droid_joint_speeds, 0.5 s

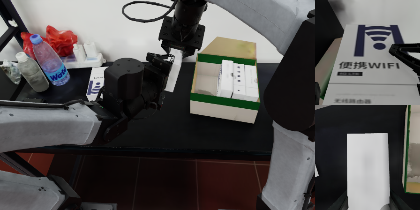R joints 30 110 110 -70 3 40, 385 -17 199, 34 13 -93, -15 -97 -19, 36. L joints -37 76 28 34 -8 -86, 331 10 169, 85 -47 -24, 17 -20 96, 98. Camera -83 -2 555, 62 6 -78, 5 -100 -3

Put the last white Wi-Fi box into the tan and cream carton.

[0.00, 0.00, 0.00, 0.00, 0.00, 0.00, 1.00, -0.04, -0.72, -0.23, -0.59, -0.21, 0.42, 0.00]
